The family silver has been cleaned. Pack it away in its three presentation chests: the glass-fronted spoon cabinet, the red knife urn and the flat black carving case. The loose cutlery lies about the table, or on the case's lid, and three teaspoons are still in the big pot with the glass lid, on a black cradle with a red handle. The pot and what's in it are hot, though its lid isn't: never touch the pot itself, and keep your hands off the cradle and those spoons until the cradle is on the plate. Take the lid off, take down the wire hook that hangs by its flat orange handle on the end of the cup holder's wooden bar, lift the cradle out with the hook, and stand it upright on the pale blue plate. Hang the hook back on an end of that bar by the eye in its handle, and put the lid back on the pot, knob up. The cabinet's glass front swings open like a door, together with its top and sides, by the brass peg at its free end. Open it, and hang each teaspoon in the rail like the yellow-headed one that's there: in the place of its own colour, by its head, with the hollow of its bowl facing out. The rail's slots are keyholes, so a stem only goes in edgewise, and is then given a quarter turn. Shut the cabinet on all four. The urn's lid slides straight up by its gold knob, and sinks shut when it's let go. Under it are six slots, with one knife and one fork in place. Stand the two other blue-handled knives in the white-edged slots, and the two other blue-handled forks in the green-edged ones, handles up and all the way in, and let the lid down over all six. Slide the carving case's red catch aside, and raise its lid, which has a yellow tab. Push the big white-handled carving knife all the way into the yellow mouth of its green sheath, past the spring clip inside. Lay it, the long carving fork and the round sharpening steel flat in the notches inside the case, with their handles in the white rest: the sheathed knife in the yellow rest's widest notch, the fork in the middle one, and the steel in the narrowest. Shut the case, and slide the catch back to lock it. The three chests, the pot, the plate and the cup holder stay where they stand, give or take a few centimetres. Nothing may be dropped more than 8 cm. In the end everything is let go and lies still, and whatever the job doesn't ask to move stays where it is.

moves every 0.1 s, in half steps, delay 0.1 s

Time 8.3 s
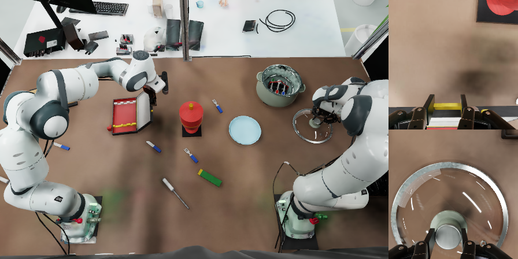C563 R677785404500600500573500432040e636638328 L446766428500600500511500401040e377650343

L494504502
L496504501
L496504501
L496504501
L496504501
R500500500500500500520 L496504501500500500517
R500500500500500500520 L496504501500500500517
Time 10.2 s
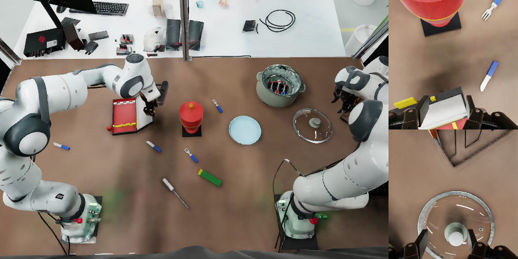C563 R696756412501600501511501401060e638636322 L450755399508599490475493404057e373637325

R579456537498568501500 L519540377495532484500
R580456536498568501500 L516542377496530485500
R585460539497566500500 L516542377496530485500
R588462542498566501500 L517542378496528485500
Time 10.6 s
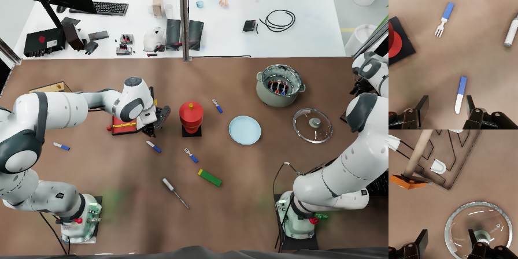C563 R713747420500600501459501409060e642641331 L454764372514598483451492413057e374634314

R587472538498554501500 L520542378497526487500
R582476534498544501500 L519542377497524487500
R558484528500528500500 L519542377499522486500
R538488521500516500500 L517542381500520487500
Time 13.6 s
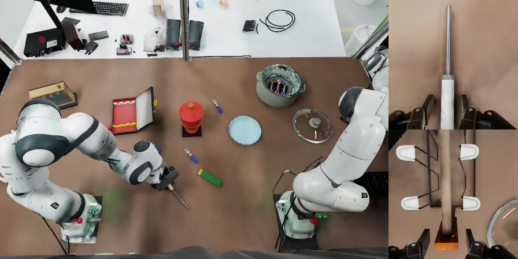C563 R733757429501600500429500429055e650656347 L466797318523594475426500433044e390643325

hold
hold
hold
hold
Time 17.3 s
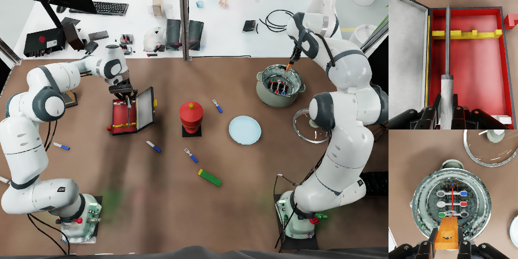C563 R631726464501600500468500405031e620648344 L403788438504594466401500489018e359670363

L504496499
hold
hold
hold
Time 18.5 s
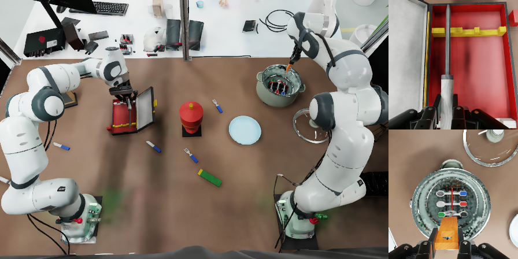C563 R631726464501600499468500405031e620648344 L404790438505594467401501487018e357671363

L500512500e487510506
L499516498e485514507
L498516501
L497514503
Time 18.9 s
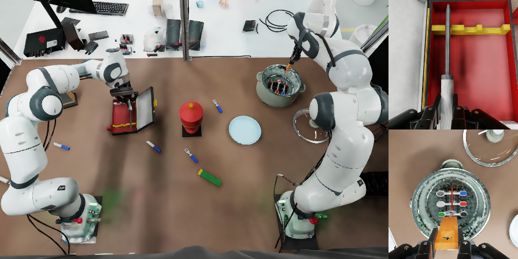C563 R631726464501600499468500405031e620648344 L403792438505594467401501487018e356672364

L501512502
L501516502
L500514503
L498506504
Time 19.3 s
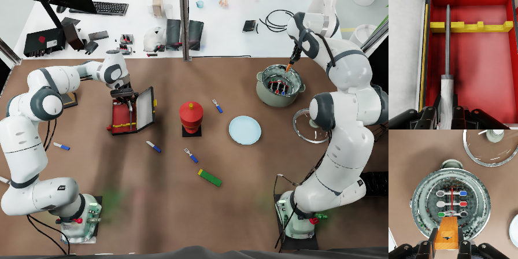C563 R631726464501600499468500405031e620648344 L404795438506594467401501487018e355673364

L498502504e494506502
Le493506503
hold
hold
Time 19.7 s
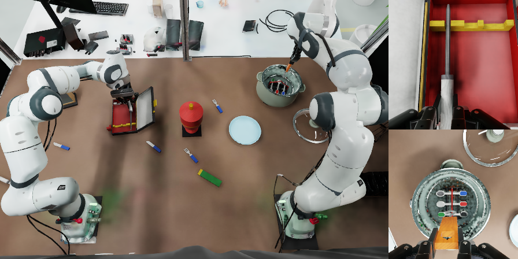C563 R631726464501600499468500405031e620648344 L404795438505594467401501487018e355674365

hold
hold
R497508490 L498502501500500500514
R494516479500502500490 L500502500500500500509
R489532468 L500502500500500500509
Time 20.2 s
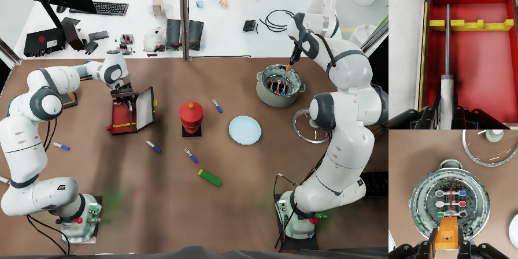C563 R630728462500600499468499405031e620646342 L403795438505594467401501487026e354674365

R490544462500504500490
R496558475 L500480500
R501564492 L502462499
R506548513 L492438493500490503500
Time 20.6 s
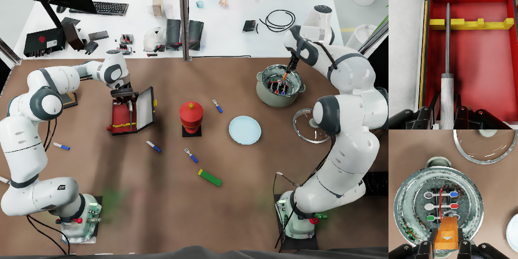C563 R629739456500600499466499406031e620644339 L404792439505595468401501487027e354672364

R505530522 L485430491498482504500e483458475
R507502528 L461438480498462510500e476450468
R510490525 L441450475495444517500
R506478521 L425464468497438518500
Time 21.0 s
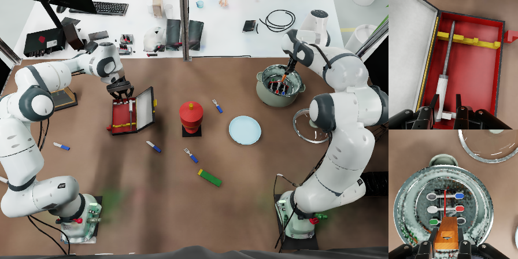C563 R630742461501600500466500406031e619647343 L396779436506594468409492460027e351664358

R503474513 L425470471497438518500
R501472507 L421478469497438518500
R501472504 L418484468495436517500
R503468503 L417486467495436517500
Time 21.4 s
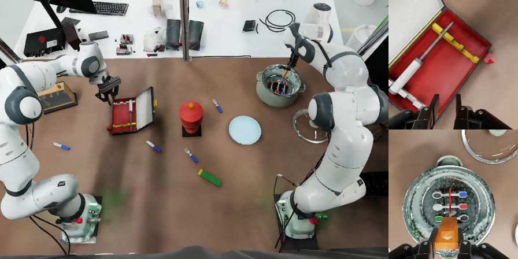C563 R631736463500600500466500406031e620648344 L379774431507595468441479422027e348654350

R503464503 L417488467497438518500
R501446502 L415490468497438518500
R502432499 L414492467495438517500
R502420499 L410494468494438518500
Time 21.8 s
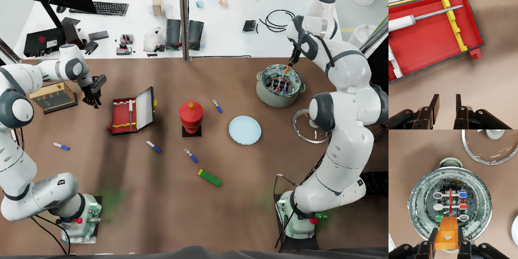C563 R630726463500600500466500406031e620647343 L360771425509595469487470405027e345648342

R503420500 L410496468494438518500
R498428494 L412496468495440517500
R492432486 L410496468495440517500
R467446460 L404498467493440516500
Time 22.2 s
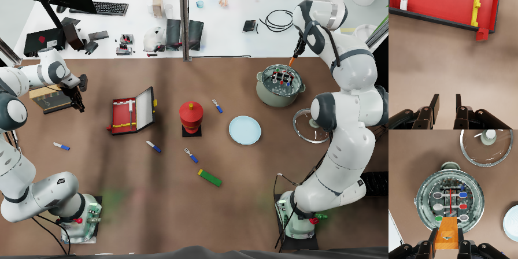C563 R630710462500600500466500406031e620645340 L339771418511595470536468412027e343645338

R447458437 L408500469493440516500
R431482417 L407500467493440516500
R431496414 L404498467493440516500
R432510413 L401500467493442516500
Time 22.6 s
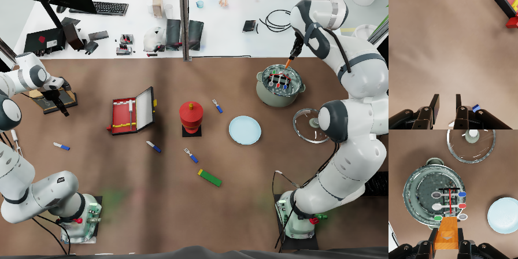C563 R616705447500600499466499406031e620637327 L318771412512594470575471441027e339644335

R431512414 L401502467491442515500
R431518417 L400504468493444513500
R431524417 L398506469493444513500
R432530419 L395506469491444515500
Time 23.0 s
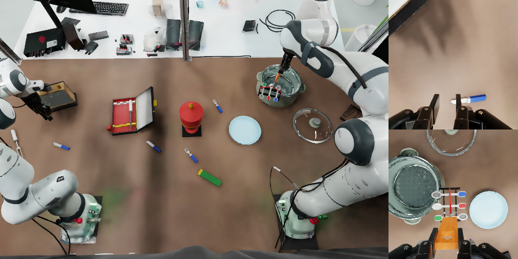C563 R600709428500600499466499406031e623631311 L295772405514594470596480481027e333646335

R433532420 L394506470491446515500
R434536422 L391508470491448515500
R436542423 L387508468492448512500
R437550425 L384508468493452511500
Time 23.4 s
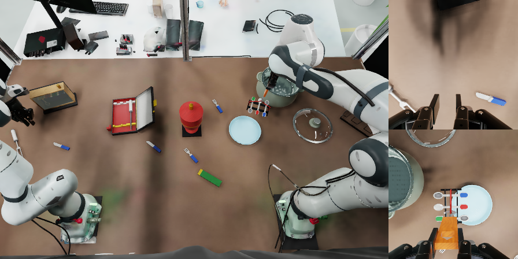C563 R586717411500600498466498406031e625629300 L271774398515594470597491522027e326651336

R439554428 L382510469493456511500
R451562442 L399510474493464508500
R458566451 L414508479494472505500
R477564475 L440504487497482503500
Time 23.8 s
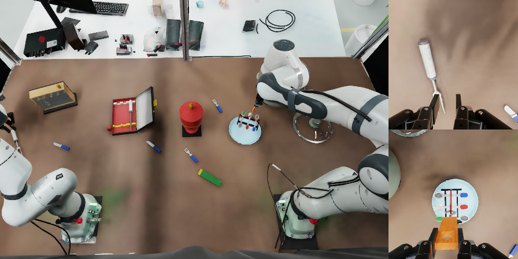C563 R575730397500600499466499406031e626629294 L248776391517594470588500548027e317658339

R490556490 L460502491498490501500
R500542503 L486500498
R499532506
R498512504 L504498502
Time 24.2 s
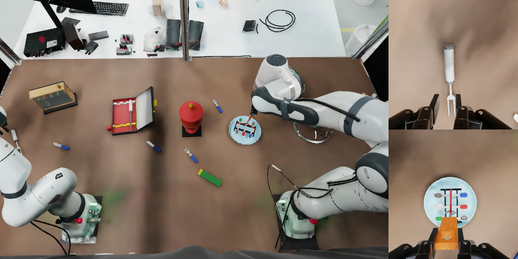C563 R573741396500600499466499406031e625629296 L242776390517594470586501552027e314662340

hold
R500496503
R500496503
hold
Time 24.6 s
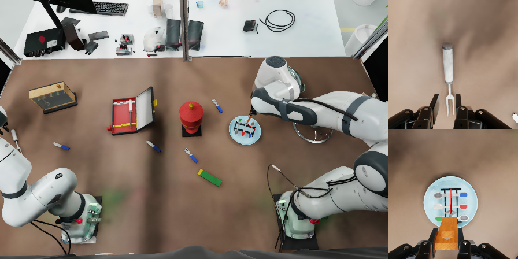C563 R573741396500600499466500406031e625629296 L242776390517594470585501552027e314662340

hold
hold
hold
R503514500 L497516503500500500517
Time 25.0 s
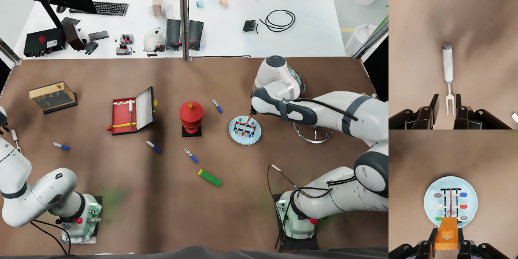C563 R573741396500600499466500406031e624629297 L242776390517594470585501552027e314663340

R507528502 L493532508500500500517
R505534503 L485564517500500500514
R503530503 L480582524501500502505
R498522501 L485574517
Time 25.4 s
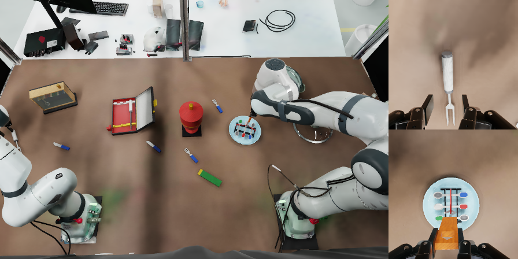C563 R574746396501600499466499406031e623629298 L241787392517594470586501552044e312668343

R500522500 L493556508
R500524500 L500532500
R499526498 L502528496
R495532491 L503518497
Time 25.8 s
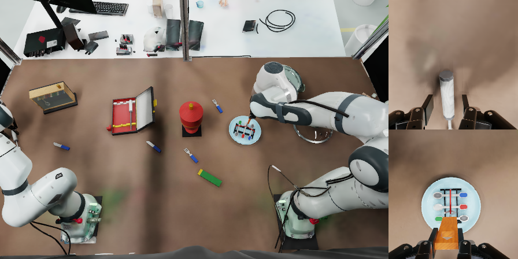C563 R574751396501600499466499406031e623629300 L240796392517594470586501552044e309673345

R493536485 L500506500
R489524473
R485512463
R488470469
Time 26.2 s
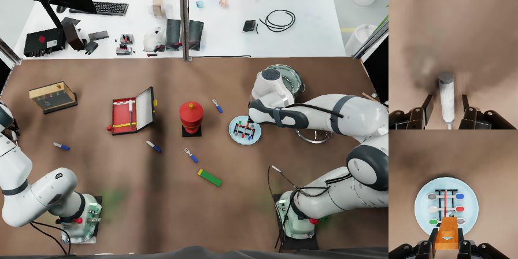C563 R572756391501600499466499406031e623629298 L240797392517594471585501552044e309673345

R493436482
R503410495
R505408496
R536428510500504500490
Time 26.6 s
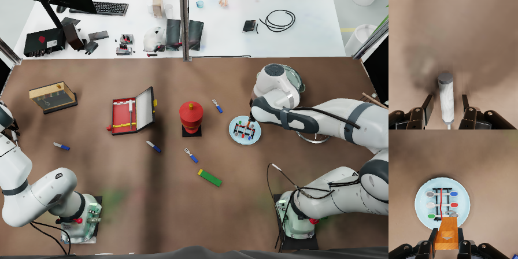C563 R572739389500600500466500406031e627629290 L240797393517594471585501552044e309673345

R568444520500508500490
R609464536500510500490
R623470544499510498490
R631480548499510498490
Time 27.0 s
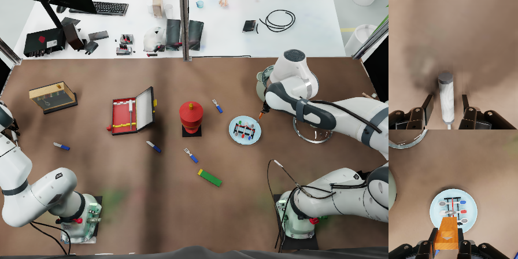C563 R592729396500600500459500409031e631629286 L240797392517594471585501552044e309673345

R629486548500508500490
R629496548500508500490
R631500548499510498490
R630502549499510498490
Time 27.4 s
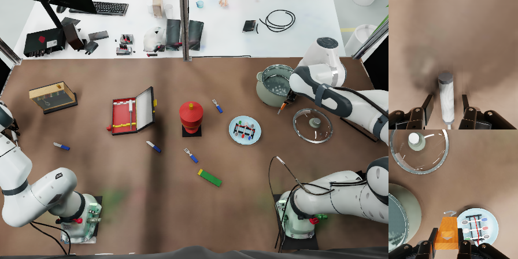C563 R620726406500600500452500412031e632629289 L240797392517594471585501552044e309673345

R629504548499508498490
R631506548500508500490
R631510548500510500490
R630512549500510500490
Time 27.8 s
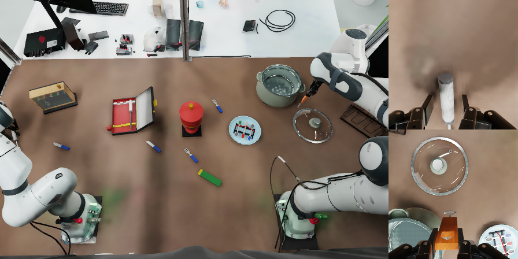C563 R649727415500600500445500416031e632630299 L240797392517594471585501552044e309674345

R629514548500508500490
R629516548500508500490
R629518548500510500490
R630522547500510500490
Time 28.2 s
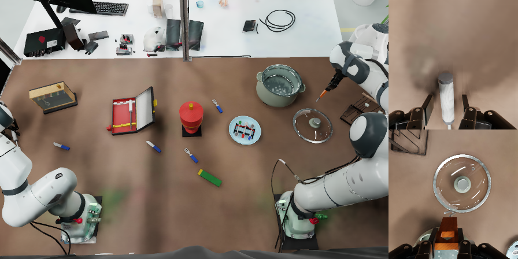C563 R677730425501600500439501421031e633633315 L240797392517594471585501552044e309674345

R630524547498510501490
R631528541498510501490
R629532542500508500490
R626540535500508500490
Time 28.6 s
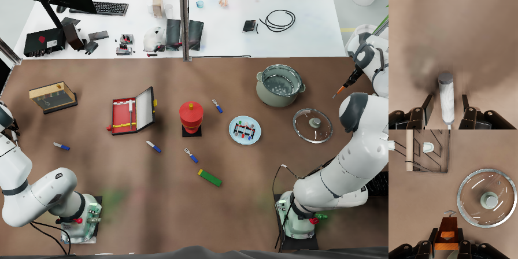C563 R705736433501600500433501425031e638643334 L240797392517594471585501552044e309674345

R621546529499510498490
R589550515499508498490
R559550503
R529548492
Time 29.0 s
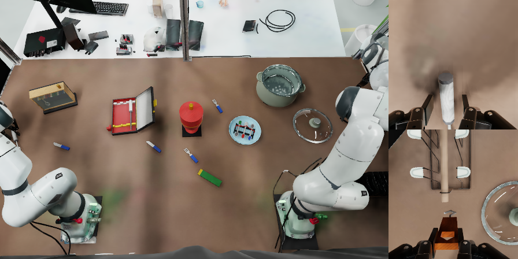C563 R725747436501600500429500429031e646653346 L240797392517594471585501552044e309674345

R524548486
R514548486
R512540490
R506520495
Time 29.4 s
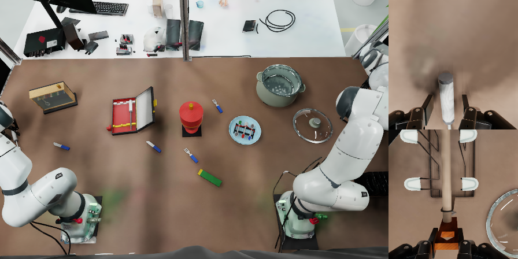C563 R728756433501600500429500429031e648656348 L240797392517594471585501552044e309674345

R504506499
hold
hold
hold
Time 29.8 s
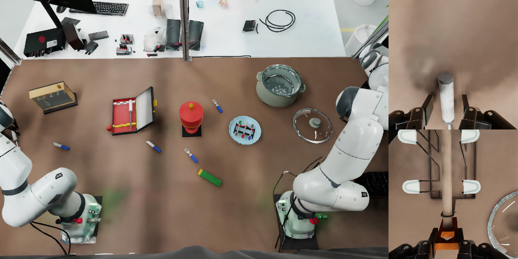C563 R729757433501600500429501429031e648656348 L240797392517594471585501552044e309674345

hold
R503502495
R508502491
R514500489500502500490
R509500492
R505498493
R505500493
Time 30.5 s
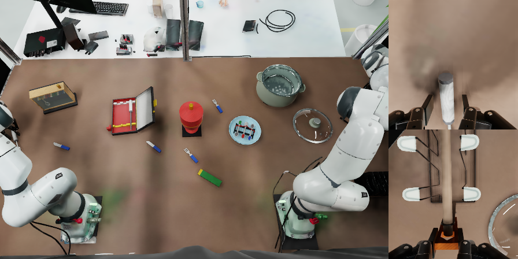C563 R731757431501600500429501430031e649656348 L240797392517594471585501552044e309674345

R508500488
R508500491
R507498492
R507498492
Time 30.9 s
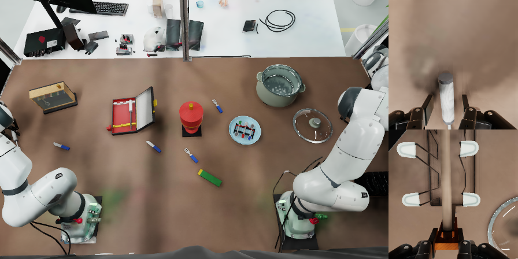C563 R732757429501600500429500430031e649656347 L240797392517594471585501552044e309674345

R508500491
R505502496
R500506500
R498504501
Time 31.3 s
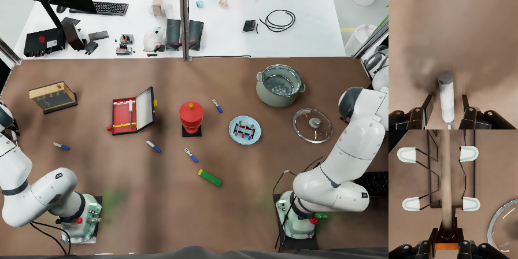C563 R733757428501600500429500430031e650656347 L240797392517594471585501552044e309674345

hold
hold
hold
R501500502500500500520 L500500500499500498460
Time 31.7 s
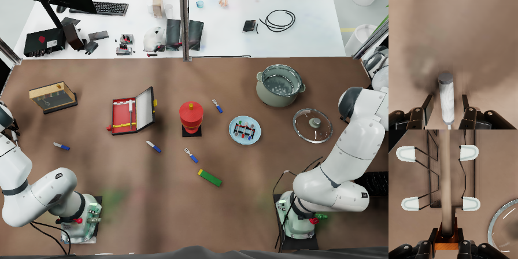C563 R733757428501600500429500430031e649656347 L240797392517594471585501552044e309674345

R501500502500500500520 L500500500499500498460
R502500499500500500520 L498500501500500500460
R502502499500500500514 L500500500500500500469
R500484500500500500505 L503484500500500500479
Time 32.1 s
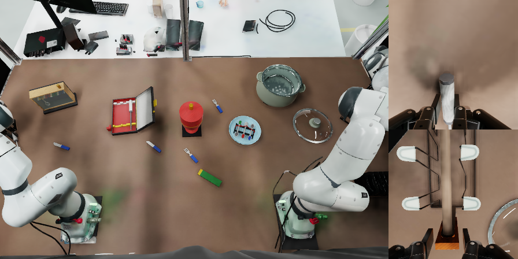C563 R733757428501600500429501430051e649655347 L240797393517594470585501552019e309673345

R500466500 L503466500500500500482
R497440497498498501500 L521440504500502500482
R498428494 L538428508500504500482
R480442488498476501500 L580434520500508500490
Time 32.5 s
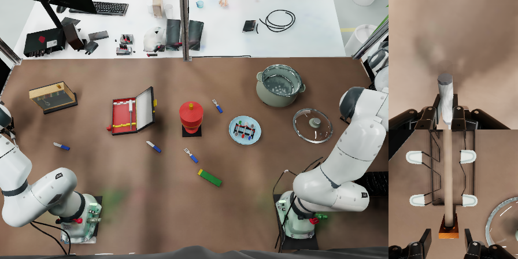C563 R733747429500600500430500429051e648653344 L244787394517594471586500551018e313667343

R464462480499456498500 L607442527498508501490
R442492470500444500500 L626456532498510501490
R430506464500436500500 L624462533500510503490
R423524459500434500500 L625472530501508502490
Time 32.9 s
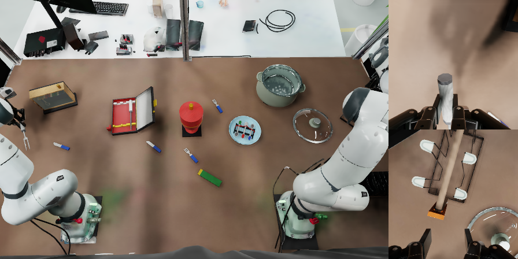C563 R722743423500600499465499406051e644645336 L269776401515594469590501544018e325655341

R423530459502434499500 L626474532501510502490
R419536457502434499500 L627478534501510502490
R418538456502436499500 L626480535498508501490
R414540457502436499500 L624484533498508501490
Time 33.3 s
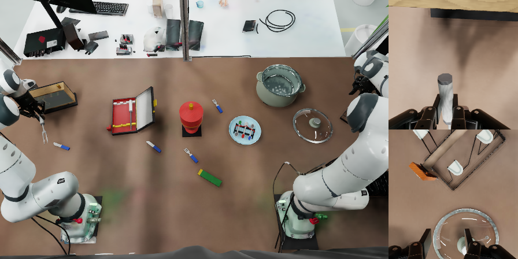C563 R705750415500600500515500401051e639638325 L297772409512594468593501537018e336647338

R412544455502438499500 L623484534500508500490
R411544454502442499500 L627486534500508500490
R407544452502442499500 L629488535500508500490
R414538457502452499500 L630494537500508500490
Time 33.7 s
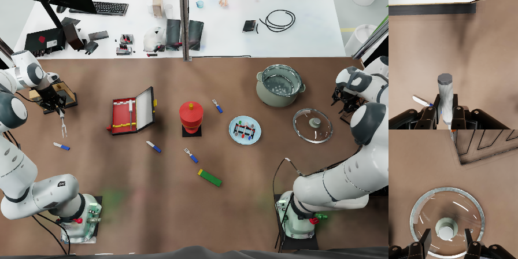C563 R685759405500600500558500418051e636633315 L324769417509594468595501530018e345645338

R423532462500464500500 L627494536500508500490
R447520473500478500500 L625496538500508500490
R463512483502486499500 L627500539497510500490
R485504491502494499500 L628506541497510500490
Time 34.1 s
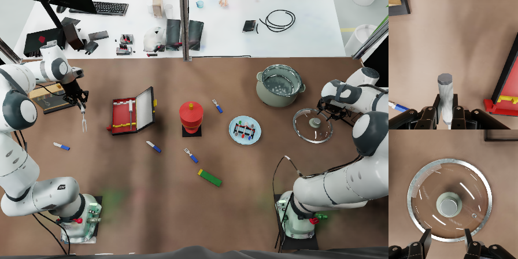C563 R673765399500600500572500431051e634631309 L353769424507594467597501523018e352646342

R496500495 L626508542500508500490
L624514539500508500490
L624520539498510501490
L613534538497510500490
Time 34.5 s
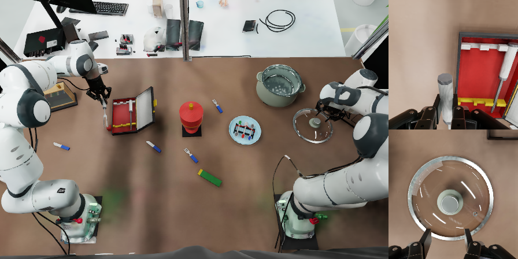C563 R673765399500600500573500431051e634631308 L380772432504594467599501516018e359653349

L600542535498508501490
L556550522
L527556514498504501490
L503550507
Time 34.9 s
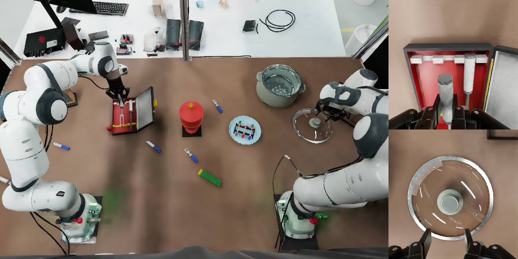C563 R673765399500600500573500431051e634631308 L395783437503594465599501511018e364662357

L499542506
L498518504
L497502503
L497496503
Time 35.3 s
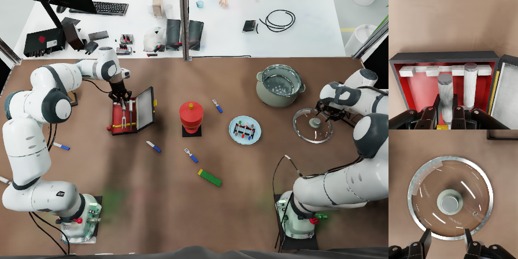C563 R673765399500600500573500431051e634631308 L396788437503594465599501511018e365665360

hold
hold
hold
hold
hold
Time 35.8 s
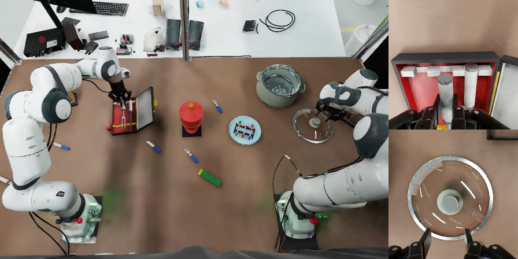C563 R673765399500600500573500431051e634631308 L395788438502594465599501511018e365665360

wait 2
L502506499
L502512499
L501518502
L501518504499500498490
L501516504
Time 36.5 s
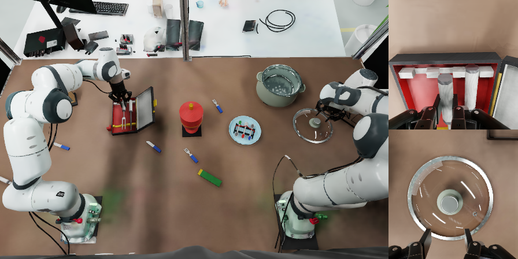C563 R673765399500600500573500431051e634631308 L395791437502594465599501510018e365666360

L501516502
L501512502
L501512502
L501514502
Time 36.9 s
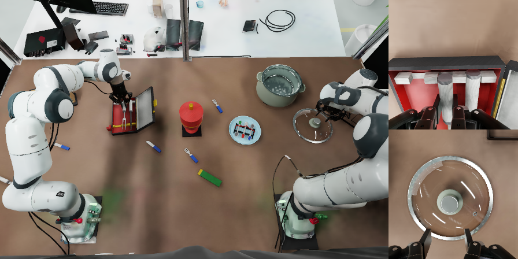C563 R673765399500600500573500431051e634631308 L395793437503593464599501510018e365668362

L501518502
L501514502
L503506503
hold
